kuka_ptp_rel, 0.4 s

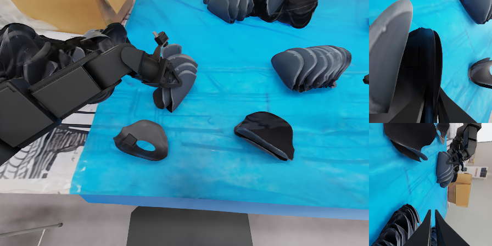R joints -79 81 101 -83 25 -12 -70, 490 -397 181, 17 88 -45, 13 43 89, 6. L joints 47 -34 -59 95 88 11 -52, 575 48 79, 19 -71 -68, -54 -65 54, 13. Torso joints 100. Base. Camera 217 25 451, 50 0 -86, 0 -100 0

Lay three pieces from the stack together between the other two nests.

R: GRIP(6.4)
L: PTP_REL {A1 -0.16, A2 0.02, A3 -0.06, A4 0.64, A5 -0.10, A6 0.49, A7 0.10}
L: GRIP(0.0)
